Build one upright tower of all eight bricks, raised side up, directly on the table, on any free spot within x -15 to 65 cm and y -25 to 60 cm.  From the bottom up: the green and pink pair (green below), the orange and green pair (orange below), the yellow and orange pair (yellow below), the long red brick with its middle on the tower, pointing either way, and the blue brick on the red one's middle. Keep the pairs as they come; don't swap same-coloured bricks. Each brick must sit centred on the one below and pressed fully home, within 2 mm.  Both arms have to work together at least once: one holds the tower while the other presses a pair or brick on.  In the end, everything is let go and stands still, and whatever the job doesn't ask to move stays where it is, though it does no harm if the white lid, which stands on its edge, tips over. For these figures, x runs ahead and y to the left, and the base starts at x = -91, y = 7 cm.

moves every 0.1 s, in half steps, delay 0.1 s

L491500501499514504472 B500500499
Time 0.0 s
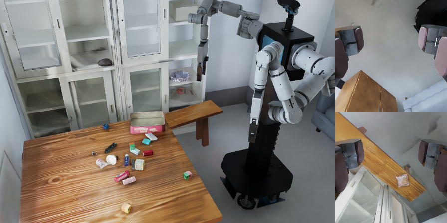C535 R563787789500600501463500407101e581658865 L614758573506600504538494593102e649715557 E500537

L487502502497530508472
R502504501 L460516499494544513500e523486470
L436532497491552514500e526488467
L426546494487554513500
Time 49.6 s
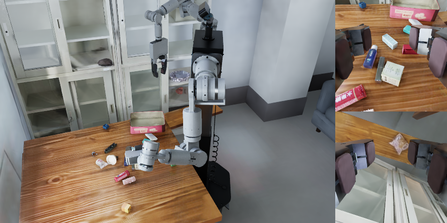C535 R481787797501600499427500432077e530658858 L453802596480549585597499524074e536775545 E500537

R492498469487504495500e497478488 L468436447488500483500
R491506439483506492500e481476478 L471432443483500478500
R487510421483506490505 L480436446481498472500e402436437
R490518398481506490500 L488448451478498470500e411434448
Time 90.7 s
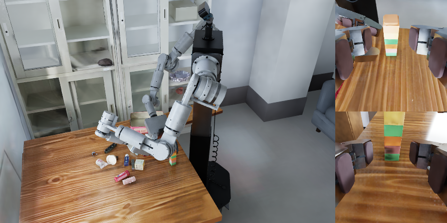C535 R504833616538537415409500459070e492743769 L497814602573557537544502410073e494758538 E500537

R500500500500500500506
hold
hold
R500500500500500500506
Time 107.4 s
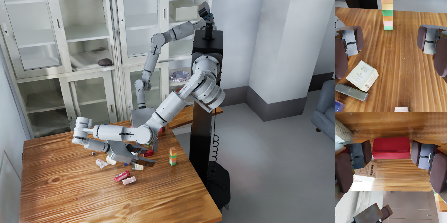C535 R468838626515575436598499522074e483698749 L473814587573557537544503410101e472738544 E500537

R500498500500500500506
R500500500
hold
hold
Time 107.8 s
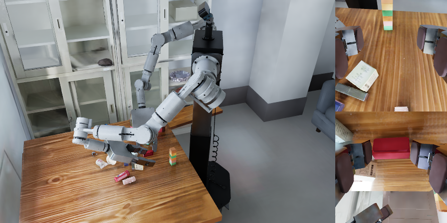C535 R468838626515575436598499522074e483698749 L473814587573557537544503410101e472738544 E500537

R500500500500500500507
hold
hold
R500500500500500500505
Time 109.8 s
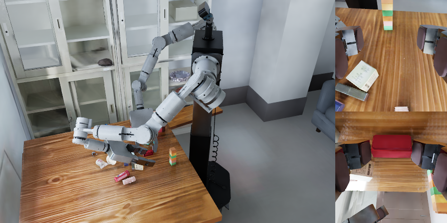C535 R468839625519575437596500528067e484702747 L473814587573557537544503410101e472738544 E500537

R500500500500500500506
hold
hold
hold
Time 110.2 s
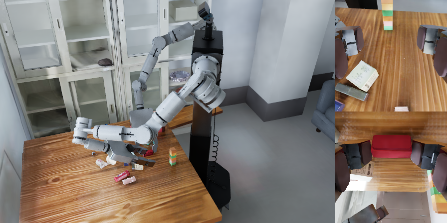C535 R468839625519575437596500528067e484700747 L473814587573557537544503410101e472738544 E500537

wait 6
R500474498
R500448500
R504416498498496502500
R510394497499492506500
R515394494492472521500e490424533
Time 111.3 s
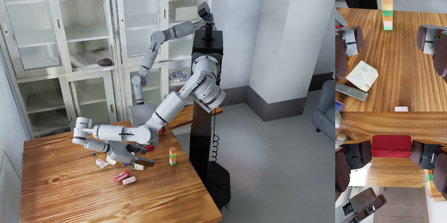C535 R470823625519576437595501531067e483689749 L473814587573557537544503410101e472738544 E500537

R521398491486454536500e489442542
R523416489483446540500
R525428487483442542500
R527446489481442545500
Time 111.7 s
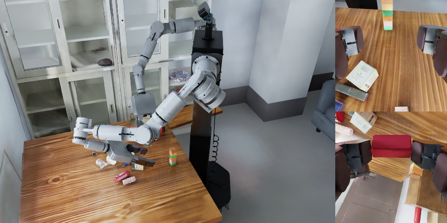C535 R476806623522575437570532563067e481678755 L473814587573557537544503410101e472738544 E500537

R529454489479442545500e491496529
R531462486481444545500
R529468487479444545500
R533474488479442545500e492518519
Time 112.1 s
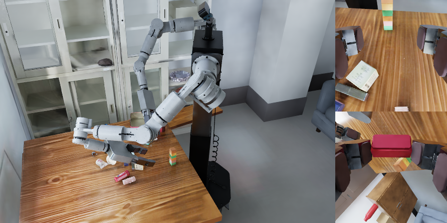C535 R483798621525573437520560577067e480677759 L473814587573557537544503410101e472738544 E500537

R531482488479444545500
R531484486477444545500
R533488488477442545500
R531492486477444545500
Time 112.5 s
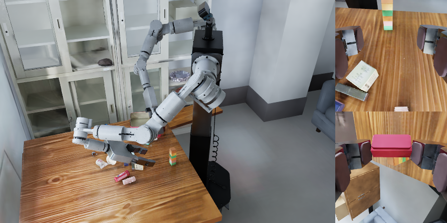C535 R489795619527572436465569563067e479682762 L473814587573557537544503410101e472738544 E500537

R533494486477444545500
R533498488475444545500
R531500488475444543500
R533504488475444545500
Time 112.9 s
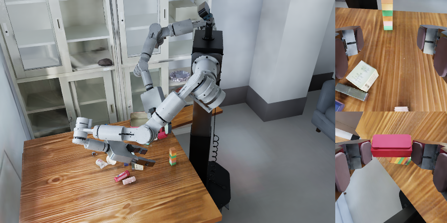C535 R496795617530570436422557526067e478688764 L473814587573557537544503410101e472738544 E500537

R531508486475446545500
R533512488473446545500
R531514488473446545500
R527518489476452539500
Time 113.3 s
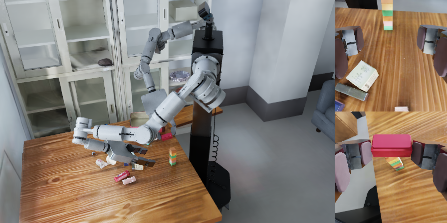C535 R501798615532569435405525480067e478696764 L473814587573557537544503410101e472738544 E500537

R523520491478458535500
R517526494484474522500e503518494
R513530494493486511500e503508490
R508522501499494506500
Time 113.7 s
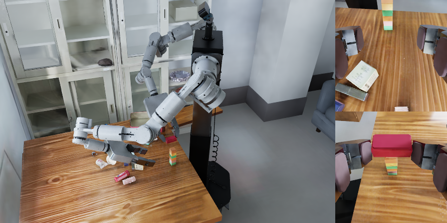C535 R504803614534568435409505458067e478702763 L473814587573557537544503410101e472738544 E500537

R506504497
hold
hold
hold
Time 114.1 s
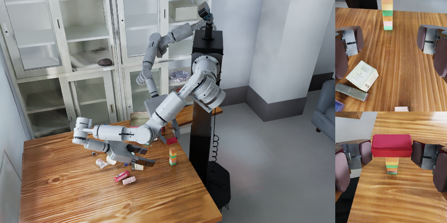C535 R505804613534567434410504457067e479704763 L473814587573557537544503410101e472738544 E500537

R502508498498500496500
R501514494495500495500
R505520489
R507524487
R507522489
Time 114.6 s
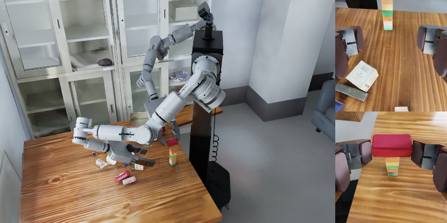C535 R505808611535565433410505458067e479708762 L473814587573557537544503410101e472738544 E500537

R507516491
R503510494e501492488
R504504496e499486490
R502506502
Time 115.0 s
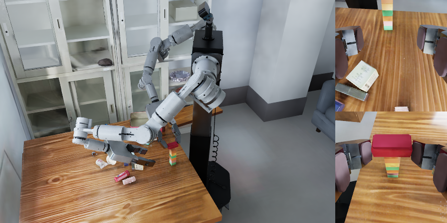C535 R507810610536565433410506458067e480709760 L473814587573557537544503410101e472738544 E500537

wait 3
R500502500
R500502498
R500502496
R502504498
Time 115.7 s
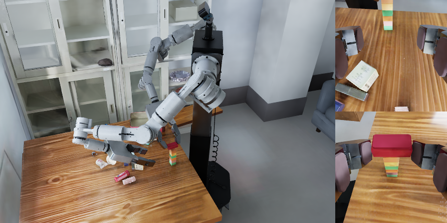C535 R506810610535565433410505458067e480709759 L473814587573557537544503410101e472738544 E500537

R502504498
R502504498
R502504498
hold
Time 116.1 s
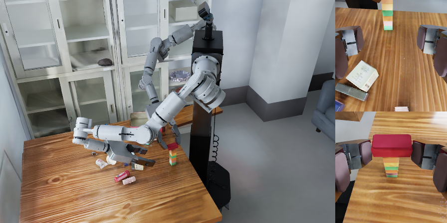C535 R507811609535565433410505458067e480709759 L473814587573557537544503410101e472738544 E500537

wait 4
R500502500
R502504500
hold
R502502498
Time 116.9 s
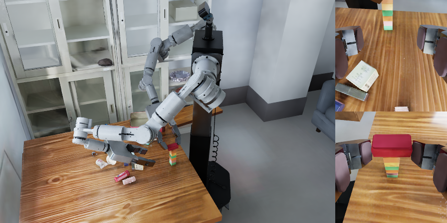C535 R507812609535565433410506458067e481710759 L473814587573557537544503410101e472738544 E500537

R502502498
R502502498
R502502500
R500502500
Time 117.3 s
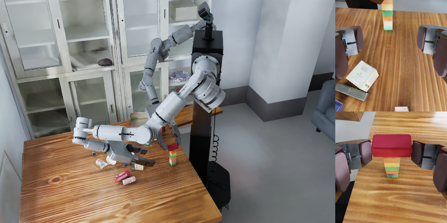C535 R507812609535565433410505458067e481710758 L473814587573557537544503410101e472738544 E500537

R500504500
R500504502
R500500500
hold
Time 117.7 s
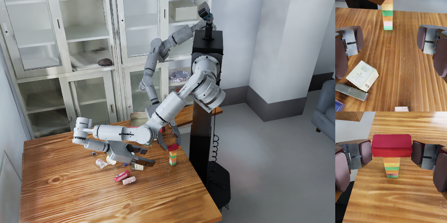C535 R507813609535565433410505458067e481710759 L473814587573557537544503410101e472738544 E500537

hold
R500498500
R500496500
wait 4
R500494502
R500486502
R494468515
R487454530
R492484515
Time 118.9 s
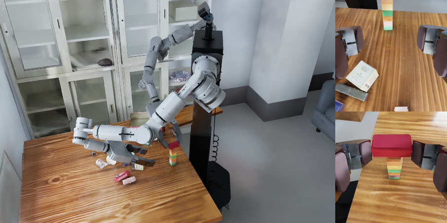C535 R507806611536565433410505457067e480708760 L473814587573557537544503410101e472738544 E500537

R501514494
R509520489
R507516491
R504510496e503496490
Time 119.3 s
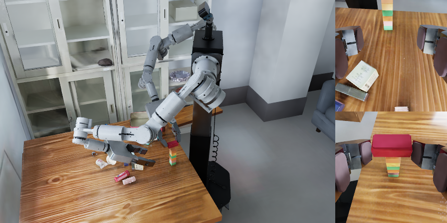C535 R507809611535565433410506458067e480707761 L473814587573557537544503410101e472738544 E500537

R502506496e501492492
R500504500
hold
hold
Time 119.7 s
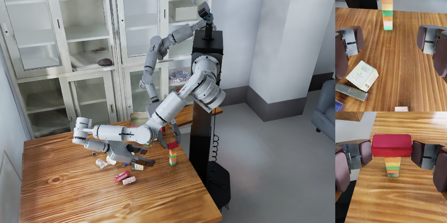C535 R507810610535565433410505458067e480707759 L473814587573557537544503410101e472738544 E500537

hold
R502500498
R502502496
hold
R500502498
R500502498
R502504498
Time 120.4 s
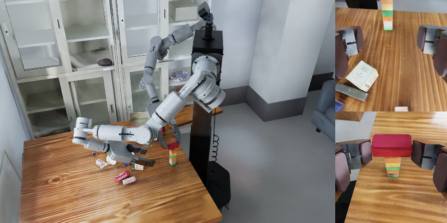C535 R507811610535565433410505458067e480707759 L473814587573557537544503410101e472738544 E500537

R504504498
R502504498
R502504498
hold
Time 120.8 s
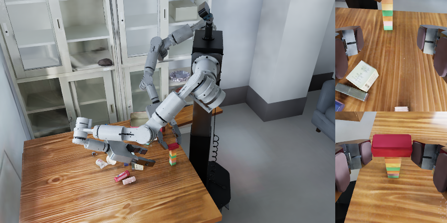C535 R508811609535565433410505458067e480708758 L473814587573557537544503410101e472738544 E500537

hold
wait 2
R498502498
R498504498
hold
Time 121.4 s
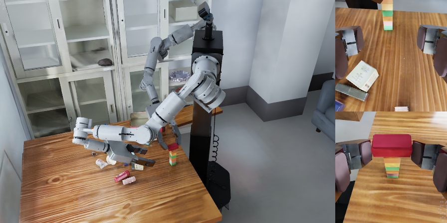C535 R507812609535565433410505458067e481708758 L473814587573557537544503410101e472738544 E500537

R500502498
R500502498
R502502498
hold
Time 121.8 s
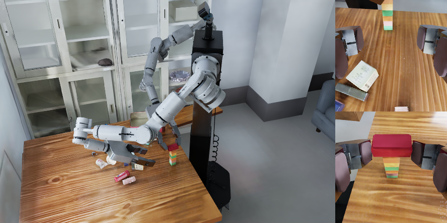C535 R507812609535565433410505458067e481709758 L473814587573557537544503410101e472738544 E500537

R502502500
R500502500
R500504500
R498504500
R500500500
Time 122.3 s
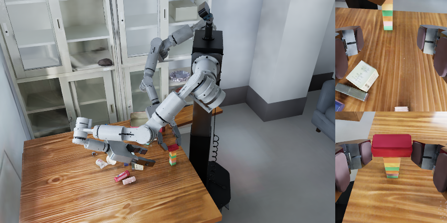C535 R507813608535565433410505458067e481709757 L473814587573557537544503410101e472738544 E500537

R500500500
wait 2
R500502500
R502502500
R502502500
R500504500
R500504500
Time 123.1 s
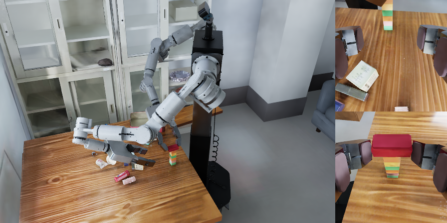C535 R507814608535565433410506458067e481710757 L473814587573557537544503410101e472738544 E500537

R502504500
hold
hold
hold
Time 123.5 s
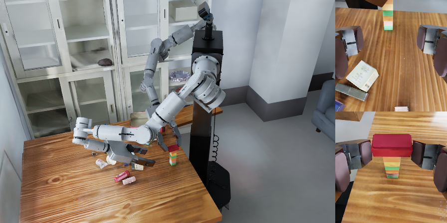C535 R508814608535565433410505457067e481710757 L473814587573557537544503410101e472738544 E500537

hold
R498498502500500500538
R496494504500500500538
R493488511500500500512
R490484517
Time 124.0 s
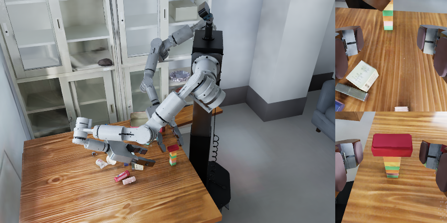C535 R508813609536565433410505457101e481709758 L473814587573557537544503410101e472738544 E500537

R485478526
R483472530
R483472528
R483476524
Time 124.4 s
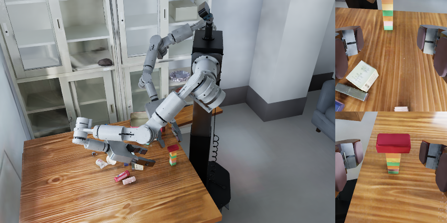C535 R505808614536565433410505457101e479706763 L473814587573557537544503410101e472738544 E500537

R490486515
R496496504
hold
hold
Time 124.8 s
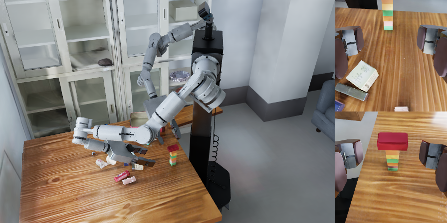C535 R504806616536565433410505457101e478703766 L473814587573557537544503410101e473739543 E500537

hold
R497484508 L493496505492490503473
R496468515 L483494510485482506473
R495462527 L467496528477472509500
R497464539 L456498550473464511500
R495474547 L447502567473462513500
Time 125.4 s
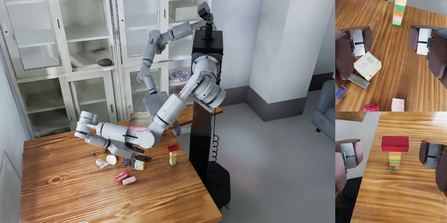C535 R504799622536565433410505457101e477698771 L466813593561568541562491422072e478743540 E500537

R495482547 L444504575473460511500
R498488549 L443504583477458511500
R499492548e499474542 L445504585481458510500
R499494548e501474542 L444506587481458510500
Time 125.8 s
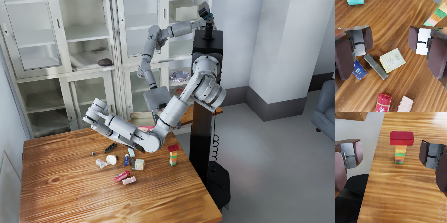C535 R504796631536565433410505456101e476694781 L453814610541580544585484449074e482749542 E500537

R499498548 L445508587483458510500
R497500547 L444508591487458510500
R495502545 L444508591489458509500
R497504543 L444508589491460507500
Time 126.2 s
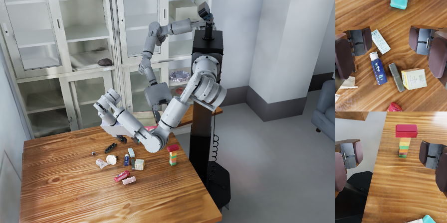C535 R504796640536565433410505457101e476691788 L441815625523586545597486478074e484754549 E500537

R495504541 L442508591493460509500
R494504539 L438510594493458509500
R492504539 L440510593495462509500
R494506537 L442508593499462508500
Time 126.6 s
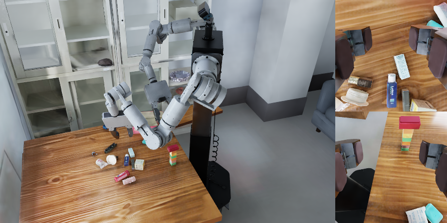C535 R503797649536565433410505457101e477691797 L426818646500590543599493515072e485760563 E500537

R494506539e505490530 L442508595499460508500
R497508541e507490529 L446512595501458508500
R497508541 L448512594503458510500
R499508540 L456514592503458510500
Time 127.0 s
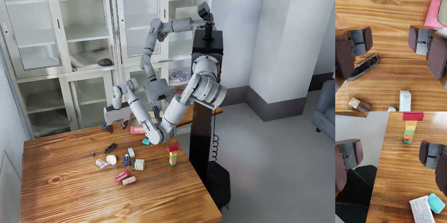C535 R502798657536565433410505457101e479690803 L412820666480589540589499546074e489765579 E500537

R501508542 L460514589505456511500
R505510544 L467518582509456511500
R509510545 L475522577511454511500
R513508539 L479520563511458511500e540518532
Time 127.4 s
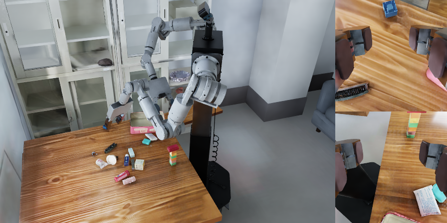C535 R503800667536565433410505457101e481690811 L402823682459584534567503574073e497770592 E500537

R516506530 L484520552511464511500e526512515
R516504520 L483518528507474509500
R514502513 L492518517507480505500
R509500505 L497510508504490504500
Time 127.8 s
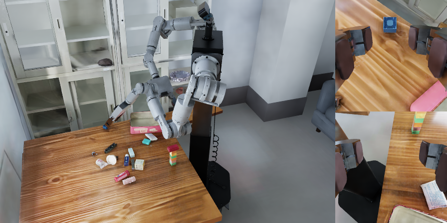C535 R506801671536565433410505457101e483690816 L399826690446579530549500587074e503773597 E500537

R502500502 L504506504e495500493
Le489496491
hold
hold
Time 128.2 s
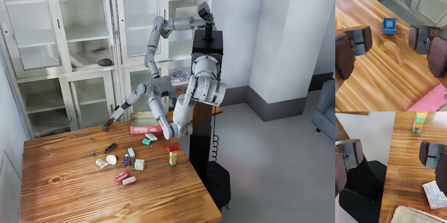C535 R507801672536565433410505457101e483690816 L400827690446579530549501587073e504773597 E500537

hold
L482512504500504498485
L467524510500510498485
L461534511500508500500
L463542512e468484488
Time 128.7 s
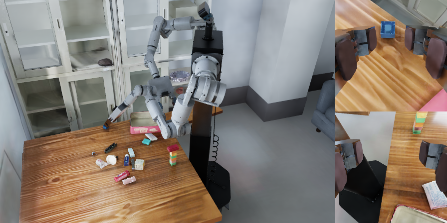C535 R506801671536565433410505457101e483690816 L394831693448578533553500585058e500771596 E500537

L473540511e471484491
L475532509
L483522508
L492516503
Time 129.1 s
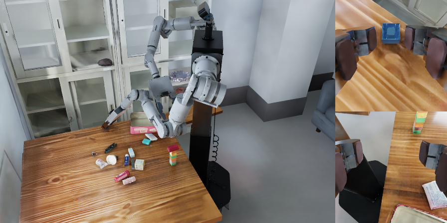C535 R506801672536565433410505457101e483690816 L390839695448579533553500585056e496769595 E500537

L496506504
Le491496495
Le491496495
hold
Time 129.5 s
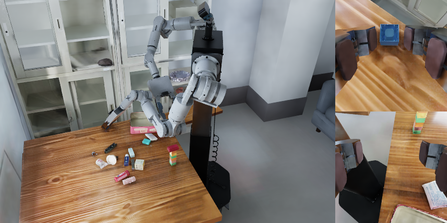C535 R506801672536565433410505457101e483690816 L389839696448579533553500585057e496768595 E500537

hold
hold
hold
hold
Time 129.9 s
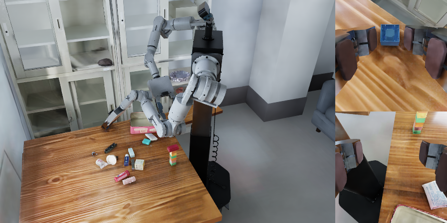C535 R506801672536565433410505457101e483690816 L389839696448579533553500585058e495768595 E500537

hold
hold
hold
hold
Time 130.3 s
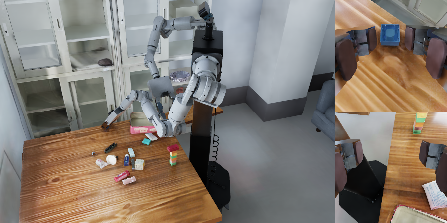C535 R506801672536565433410505457101e483690816 L389839696448579533553500585058e495768595 E500537

hold
hold
hold
hold
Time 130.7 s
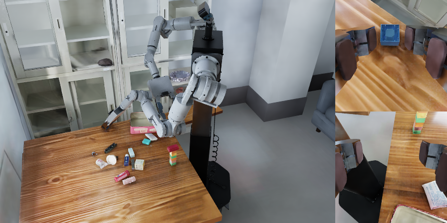C535 R506801672536565433410505457101e483690816 L389839696448579533553500585056e495768595 E500537

L500500498500500500479
L502502498500500500480
L502502500500500500505
hold
